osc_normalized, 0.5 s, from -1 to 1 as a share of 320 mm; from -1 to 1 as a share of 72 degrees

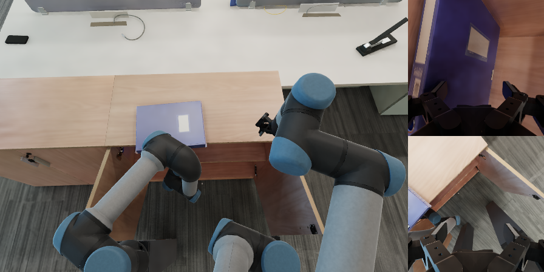R 336 -254 777, 2 0 -100, -69 -73 -1, 85. L 630 191 84, 77 36 -53, 48 23 85, 85. Camera 76 -34 1442, 40 -1 -92, -3 -100 -1

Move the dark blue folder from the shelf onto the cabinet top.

[0.000, 0.000, 0.000, 0.000, 0.000, 0.000, -1.00, -0.078, 0.001, -0.009, 0.000, 0.000, 0.000, -1.00]
